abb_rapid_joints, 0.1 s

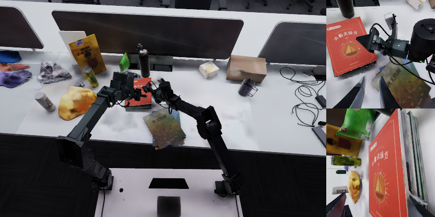R joints 35 144 111 5 -14 63, 526 138 86, 55 71 -45, 0 -53 -85, 88. L joints -17 87 80 -39 10 -4, 400 168 232, 61 -35 -71, -31 -93 19, 22. Camera -166 26 978, 54 1 -84, 3 -100 1
T_ROB_R: MoveAbsJ [35.4,143.6,111.4,5.3,-14.0,63.1], vmax, fine, tool0;
T_ROB_R: g_MoveTo 87.6;
T_ROB_L: MoveAbsJ [-16.5,86.9,79.7,-38.6,9.5,-4.3], vmax, fine, tool0;
T_ROB_L: g_MoveTo 22.3;

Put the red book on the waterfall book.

T_ROB_R: MoveAbsJ [34.1,141.3,108.4,4.3,-14.8,61.6], vmax, fine, tool0;
T_ROB_R: g_MoveTo 88.2;
T_ROB_L: g_MoveTo 21.7;
